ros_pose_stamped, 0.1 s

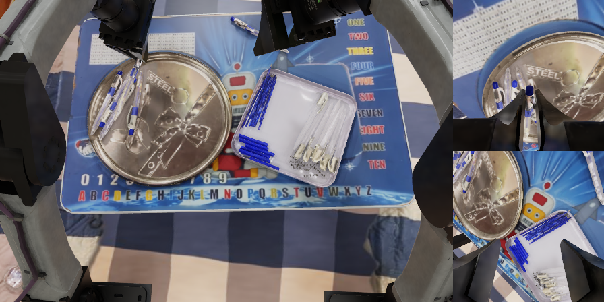R 428 -51 144, 22 61 -76, 50 -74 -46, 73. L 443 191 74, 24 -19 -95, -29 -95 12, 12. Camera 53 8 733, 30 3 -95, 4 -100 -2
right_pose: {position: {x: 0.4280, y: -0.0508, z: 0.1439}, orientation: {x: -0.914, y: -0.211, z: -0.187, w: 0.292}}
right_gripper: {position: 0.0729}
left_pose: {position: {x: 0.4432, y: 0.1906, z: 0.0740}, orientation: {x: 0.978, y: -0.139, z: 0.133, w: 0.078}}
left_gripper: {position: 0.0116}

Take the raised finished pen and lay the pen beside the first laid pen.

right_pose: {position: {x: 0.4110, y: -0.0353, z: 0.1591}, orientation: {x: -0.907, y: -0.107, z: -0.180, w: 0.364}}
right_gripper: {position: 0.0739}
left_pose: {position: {x: 0.4404, y: 0.1595, z: 0.1141}, orientation: {x: 0.973, y: -0.066, z: 0.130, w: 0.180}}
left_gripper: {position: 0.0000}
